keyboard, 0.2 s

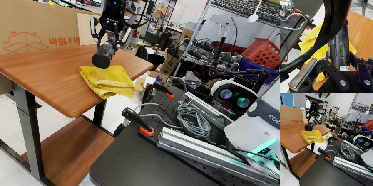R -72 158 482, 6 85 -52, -100 3 -8, 52. Camera 253, 16 51 85, 95 -30 0

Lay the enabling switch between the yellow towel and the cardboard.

> a27 r1 w8 e6 x40
